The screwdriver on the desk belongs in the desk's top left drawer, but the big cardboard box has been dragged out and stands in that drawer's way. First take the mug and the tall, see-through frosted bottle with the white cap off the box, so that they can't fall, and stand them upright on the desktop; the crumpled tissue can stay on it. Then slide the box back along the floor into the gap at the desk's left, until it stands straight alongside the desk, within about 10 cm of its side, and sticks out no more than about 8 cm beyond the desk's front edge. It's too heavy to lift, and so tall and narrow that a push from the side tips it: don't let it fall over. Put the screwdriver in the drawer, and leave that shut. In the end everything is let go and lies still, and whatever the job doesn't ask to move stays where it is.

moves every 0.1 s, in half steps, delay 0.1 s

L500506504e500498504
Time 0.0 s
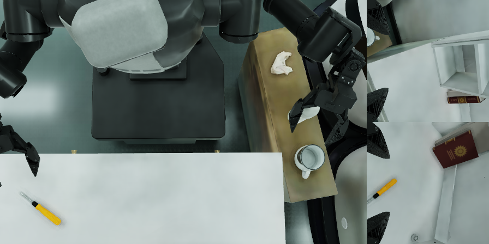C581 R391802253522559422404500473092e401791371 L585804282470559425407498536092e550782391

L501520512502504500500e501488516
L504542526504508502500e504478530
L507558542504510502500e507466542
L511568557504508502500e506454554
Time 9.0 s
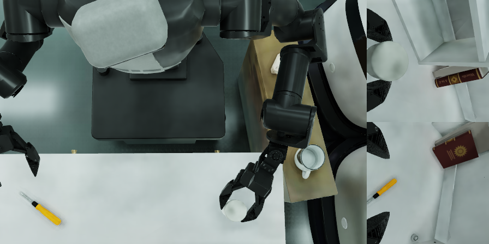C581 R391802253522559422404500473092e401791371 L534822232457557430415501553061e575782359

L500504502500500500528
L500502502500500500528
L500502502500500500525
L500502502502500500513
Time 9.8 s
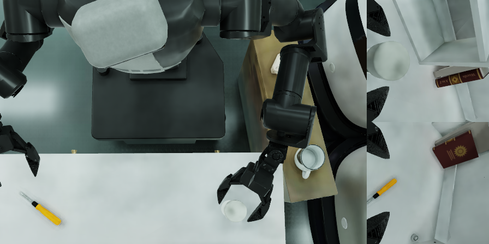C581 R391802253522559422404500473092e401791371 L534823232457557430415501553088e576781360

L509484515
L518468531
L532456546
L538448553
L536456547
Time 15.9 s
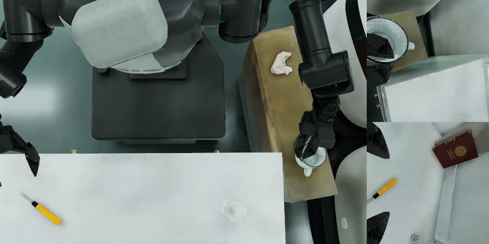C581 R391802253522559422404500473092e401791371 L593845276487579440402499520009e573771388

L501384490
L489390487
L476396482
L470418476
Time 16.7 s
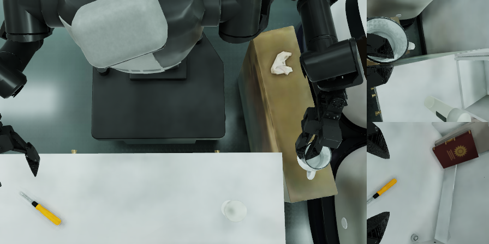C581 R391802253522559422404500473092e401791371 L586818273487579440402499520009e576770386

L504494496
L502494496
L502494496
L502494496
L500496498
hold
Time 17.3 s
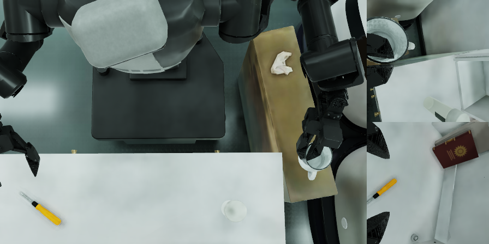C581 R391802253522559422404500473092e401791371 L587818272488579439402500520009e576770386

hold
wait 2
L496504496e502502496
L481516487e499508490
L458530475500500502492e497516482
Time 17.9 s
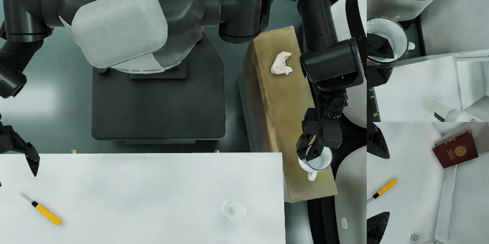C581 R391802253522559422404500473092e401791371 L586818271489578439402501520009e576771385

L435542467500500504492e494524474
L419546460e489528469
L406548459e487530467
L397548464e485530465
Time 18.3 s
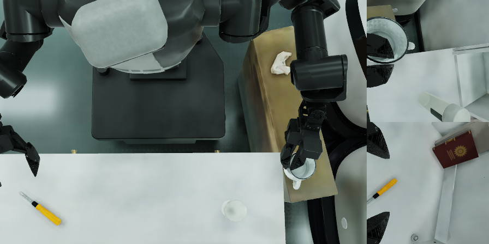C581 R391802253522559422404500473092e401791371 L573827264489578439402500519009e575775380

L395544470e485528467
L400536476e485526467
L414526481e488522471
L433518487502504500492e490516477
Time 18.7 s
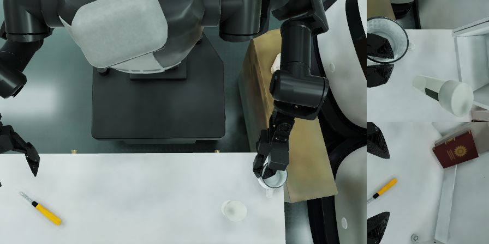C581 R391802253522559422404500473092e401791371 L554834259488578439402500519009e572780374

L457512493e495510484
L480504498e498504494
L494502500
hold
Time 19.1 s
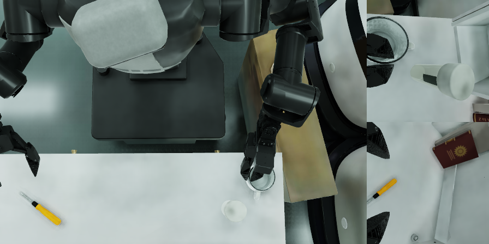C581 R391802253522559422404500473092e401791371 L549835258488579440402500520009e571782371

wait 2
L498504500
L498506498
L500508500
L502508500
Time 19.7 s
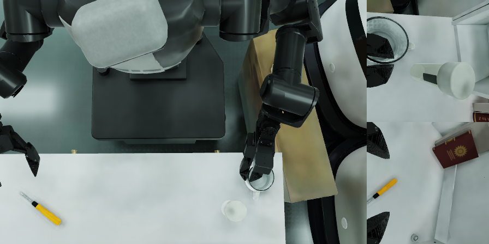C581 R391802253522559422404500473092e401791371 L549836258487579440402500520009e572781371

L502508502
L502510502e514488505
L502510502e516488505
L502508504
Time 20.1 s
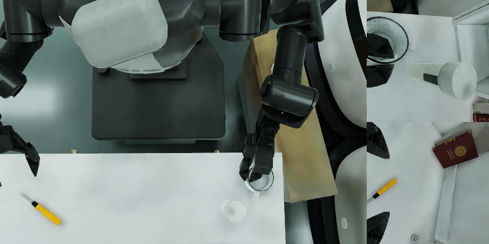C581 R391802253522559422404500473092e401791371 L549837258487579439402500520009e573781372

L500508504
L500508502
L502510502
L502508502
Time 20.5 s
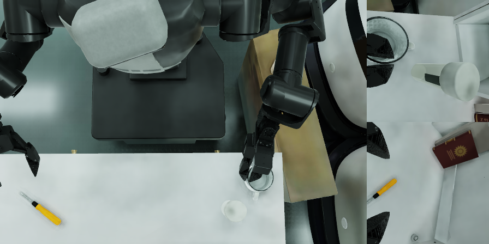C581 R391802253522559422404500473092e401791371 L549838258487579440402500520009e573780372

L502508502
L502512504
L502514506
L501516508
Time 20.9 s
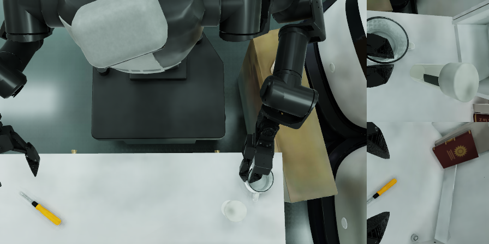C581 R391802253522559422404500473092e401791371 L549838257487578438402500520009e574780372

L500500500500500500492
L500500500
hold
hold
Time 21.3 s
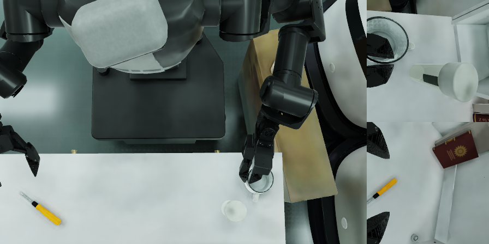C581 R391802253522559422404500473092e401791371 L549838257487578438402500521009e574780372

L500502502500500500520
L500502502500500500520
L500502502500500500517
L500502502500500500507
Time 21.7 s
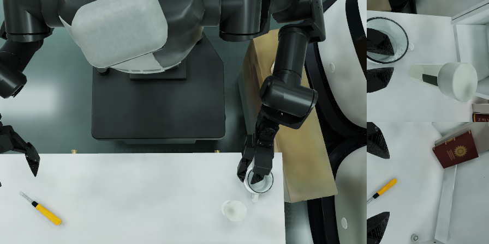C581 R391802253522559422404500473092e401791371 L549838256487577438402500521026e574780372

hold
hold
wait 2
L503476508
L503452516502500500500
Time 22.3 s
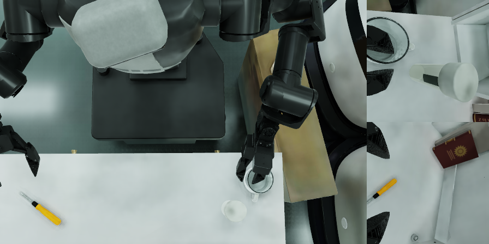C581 R391802253522559422404500473092e401791371 L549837258487578439402500521027e574779374

L516430529494500500500
L527416538486498503500
L541426561480498504500
L547432566474498504500e490388649
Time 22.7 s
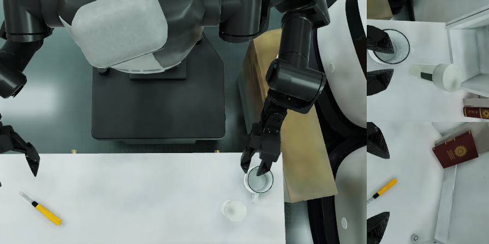C581 R391802253522559422404500473092e401791371 L552821264484571431402499521027e572771386

L550446578476498502500e468378647
L548450578478498502500
L539464565484498503500
L532474552490498501500
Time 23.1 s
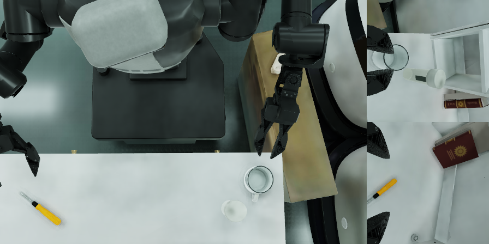C581 R391802253522559422404500473092e401791371 L560810277482557420402499521027e566754408

L520488526
L511498511e499482508
Le508492499
hold
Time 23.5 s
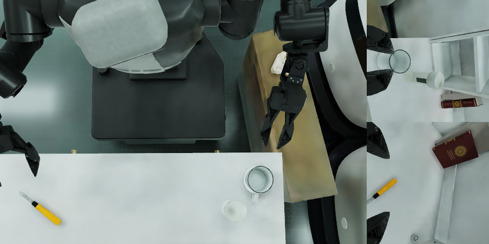C581 R391802253522559422404500473092e401791371 L562808280483556419402500521027e561748414

hold
hold
L511520511502494502500e498496502
L540576551514484501500e491480513
L570652623530470500500e482458524
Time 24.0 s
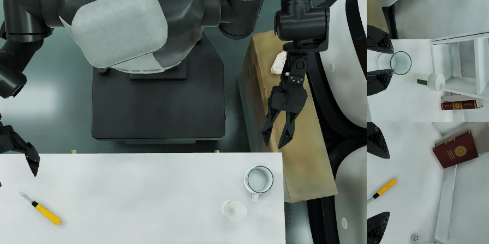C581 R391802253522559422404500473092e401791371 L566814283487558420401500516027e560745415

L585706708546460496500e474436530
L547642657534474499500e482454522
L535638708540474495500e479446520
L538646800549470486500e472426522
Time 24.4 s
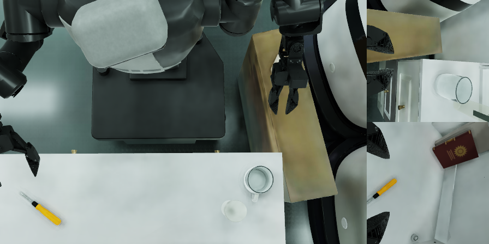C581 R391802253522559422404500473092e401791371 L579843315506575434400503495027e557735419

L516616752544478493500e477442518
L494574757542482493500e477444512
L489546790545484488500e477436510
L481538738540488495500e481450508
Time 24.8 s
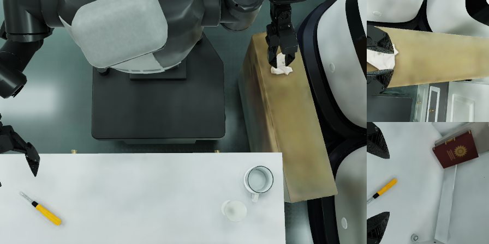C581 R391802253522559422404500473092e401791371 L582863373522591464403516482027e553725422

L476506674528494496500e486462503
L484496622518496495500e490472503
L483500596516496499500e492480501
L493500519
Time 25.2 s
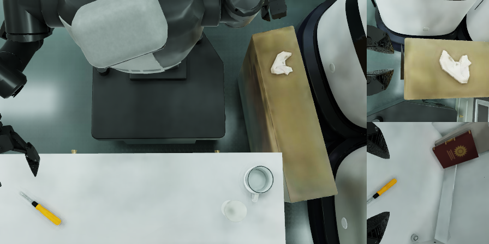C581 R391802253522559422404500473092e401791371 L579864400525594478404521481027e550718423

hold
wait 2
L500514500e500514500
L504552502e498552500
L506598500e498600496
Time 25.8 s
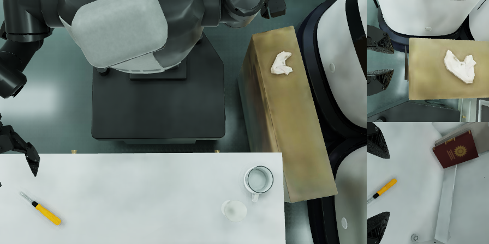C581 R391802253522559422404500473092e401791371 L580867400525594478404521481027e550724422

L503630488e499630486
L500636474e500636474
L497618466e499618466
L498578470e500578472
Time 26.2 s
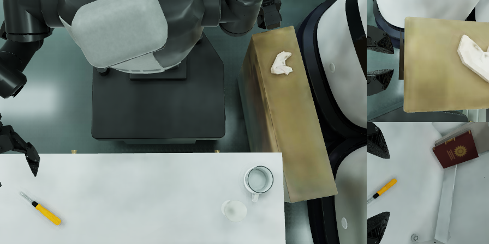C581 R391802253522559422404500473092e401791371 L580892397525594478404521481027e550743420

L497536484e499536486
L498510496
hold
hold
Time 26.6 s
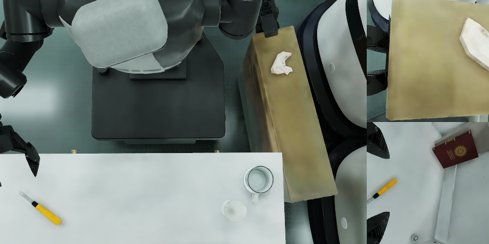C581 R391802253522559422404500473092e401791371 L580896395525594478404521481027e550750417

hold
L499500490498500500479
L501498482496500500479
L502498476496500500484
L506498477496500498500e531496491
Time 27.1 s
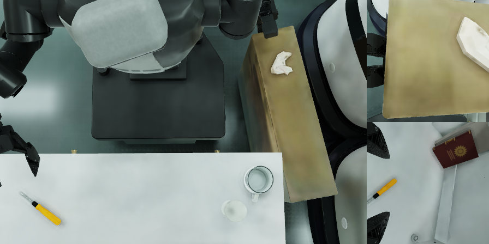C581 R391802253522559422404500473092e401791371 L580896393525594477404520481005e551750417

L506496475e537496491
L506496471496504500500
L507494467494502500500
L507494465492502499500
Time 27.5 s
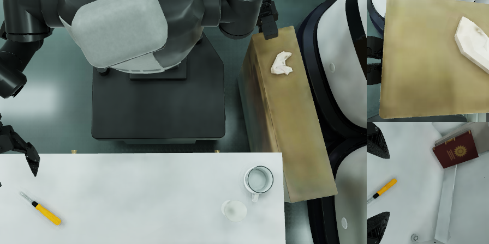C581 R391802253522559422404500473092e401791371 L580896393525594478404520481003e554749416

L509494461492502499500
L509494457492502497500e519502492
L508494455490502497500e523502490
L508494453490502499500
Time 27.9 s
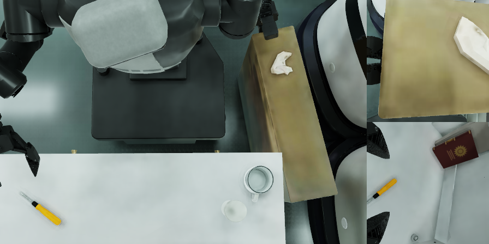C581 R391802253522559422404500473092e401791371 L580896393525594478404521481003e556749415

L510494451490502499500
L510494449490502499500
L510492447488502499500
L512492445488502497500
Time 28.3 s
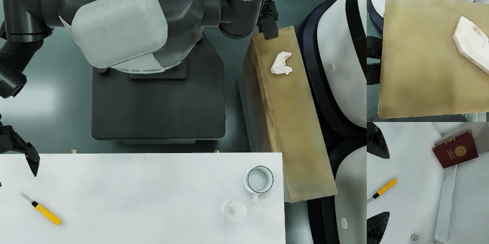C581 R391802253522559422404500473092e401791371 L580896393525594478404521481002e557749415

L511492441488502497500
L511492439488502497500
L513492437486502497500
L513492435486502497500
L513490433486502497500e517504491
L513490433486502497500e517504491
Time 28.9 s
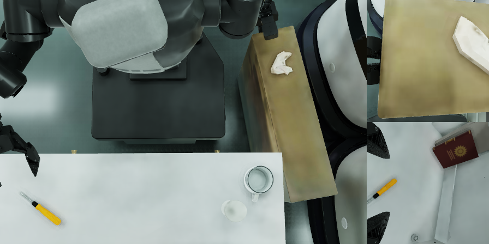C581 R391802253522559422404500473092e401791371 L580896393525594478404521481002e558749415

L513492433486502499500
L513492433486502499500
L513490433486502497500
L513490433486502497500
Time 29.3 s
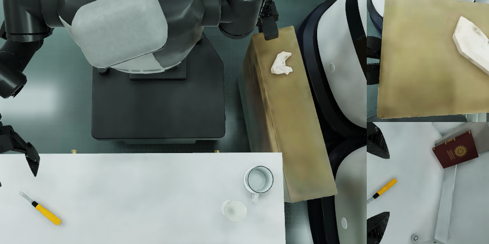C581 R391802253522559422404500473092e401791371 L580896393525594478404521481002e559749414

L513492433484502497500
L513492433484502497500
L513490433486502497500
L513490433486502497500
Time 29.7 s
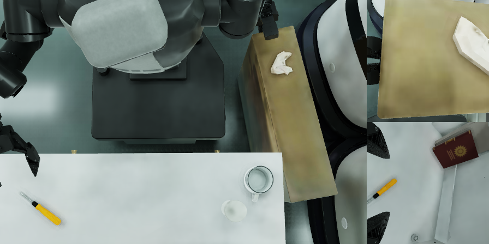C581 R391802253522559422404500473092e401791371 L580896393525594478404521481002e559749414

L513492433486502497500
L516488424484504497500
L518486418482504497500
L519482410482504497500
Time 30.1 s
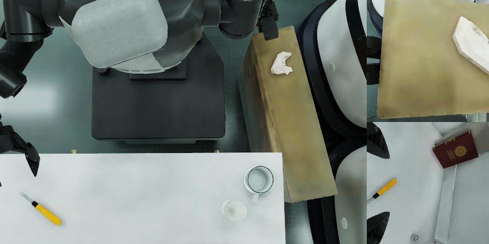C581 R391802253522559422404500473092e401791371 L580896393524594478404520481002e559749414

L520484404480502496500
L522488404480502496500
L530490399480502496500
L534486393480504496500
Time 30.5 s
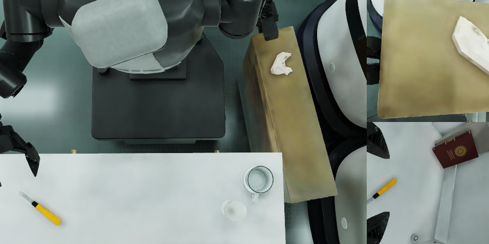C581 R391802253522559422404500473092e401791371 L580895392524595478404520481002e560748414

L535482389480504496500
L537476385479504494500
L537472385477504494500
L537472385477504494500
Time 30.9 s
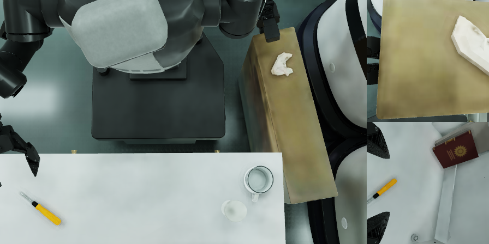C581 R391802253522559422404500473092e401791371 L582895390524595479404520482002e561748414

L531476389478504496500
L530478395480504496500
L532482397482504495500
L530486399482504495500
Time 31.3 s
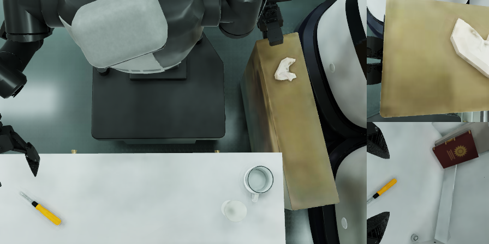C581 R391802253522559422404500473092e401791371 L584894386524595478404520483002e563747413

L530484395480504496500
L529480389480504496500
L533478385480504496500
L535478381478504496500
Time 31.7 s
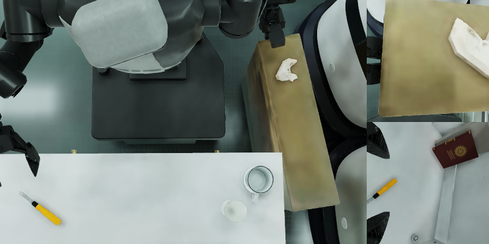C581 R391802253522559422404500473092e401791371 L586893385523595479403520484002e565747412

L531478387478504496500
L527478389480504496500
L527484389480504496500
L531486387480506496500
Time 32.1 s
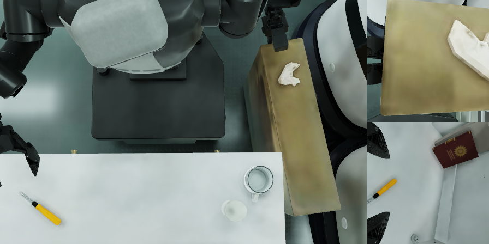C581 R391802253522559422404500473092e401791371 L587893381523595478403520484002e566747411

L533484385480506496500
L531484385478504496500
L529482385478504496500
L529484385480504496500
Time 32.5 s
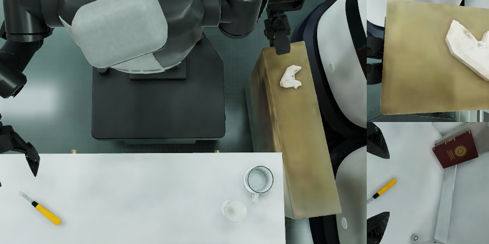C581 R391802253522559422404500473092e401791371 L589894378523595477403520485002e568747410

L533486385480504496500
L533482381480504496500
L531478383477504494500
L533472379477504494500
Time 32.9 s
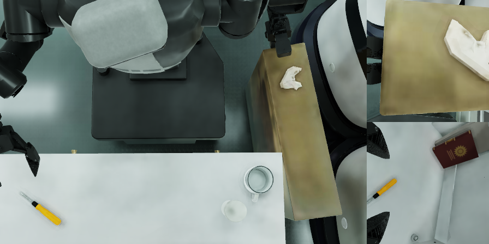C581 R391802253522559422404500473092e401791371 L590894378522595479403519486002e569748410

L536468373475504494500
L536466369475506494500
L532474371476506496500
L532470353473506494500e519510482
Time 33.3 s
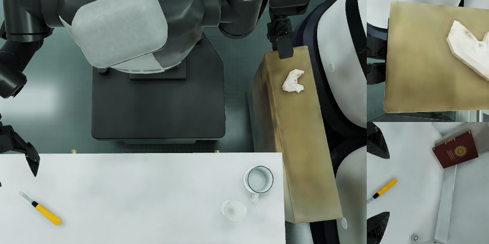C581 R391802253522559422404500473092e401791371 L591893376522595479403520486002e570747409

L530470373475506494500
L530470371475506494500
L528472373476506496500
L526478376478504496500e513514485
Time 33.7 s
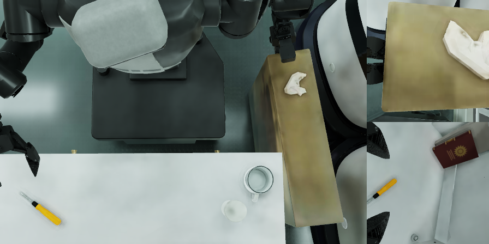C581 R391802253522559422404500473092e401791371 L593892373523595478403520487002e572747408

L530478367478506496500
L528474371476506496500
L530468367474506496500
L533464363473504494500
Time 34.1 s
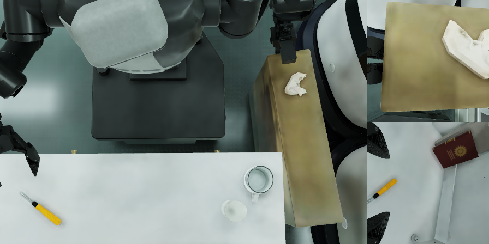C581 R391802253522559422404500473092e401791371 L594892372522595479403519488002e573747407

L531462363473506494500
L527460359473506494500e515502487
L529466363476506496500
L526476374476504496500
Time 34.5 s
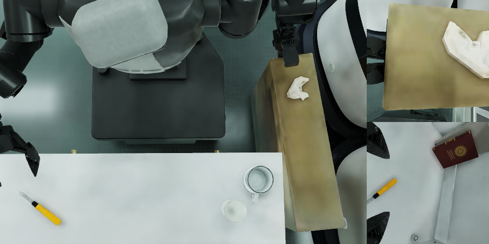C581 R391802253522559422404500473092e401791371 L596890367522595478403520489002e574747407

L527482382478504496500
L525480386478504496500
L525474390480506496500
L535476365478506496500e518516476
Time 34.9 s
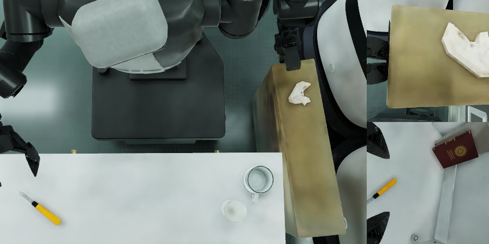C581 R391802253522559422404500473092e401791371 L596890364522595477403519489002e575747406

L531476381480504496500
L531470379477504494500
L532464375475506494500
L534460371475506494500
